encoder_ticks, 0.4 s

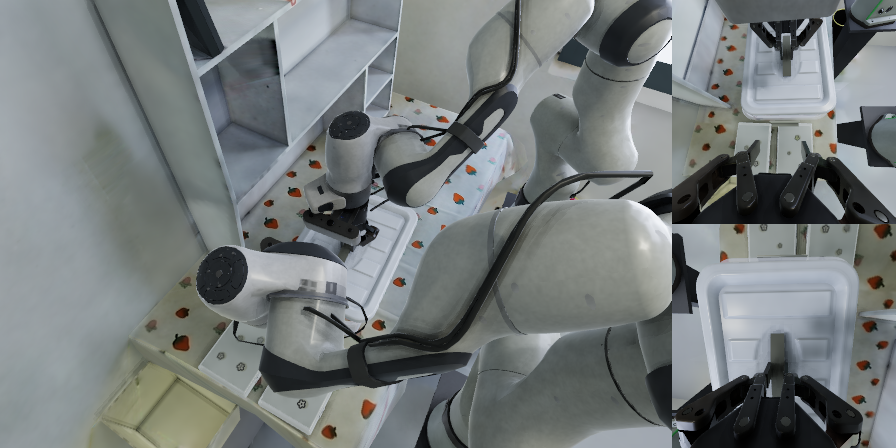R joints 51 7 -7 -126 1 133 -48, 382 79 181, -1 0 -100, 100 2 -1, 23. L joints 5 -23 7 -151 -19 123 112, 388 309 242, 0 -34 -94, -100 0 0, 69. Camera 153 578 989, 28 -53 -80, -89 -46 0
2633,2133,1966,613,2060,3556,1506,23,2100,1790,2129,335,1828,3448,3324,69

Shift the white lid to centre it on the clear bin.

2637,2137,1966,640,2056,3534,1516,0,2100,1790,2129,335,1828,3448,3324,70
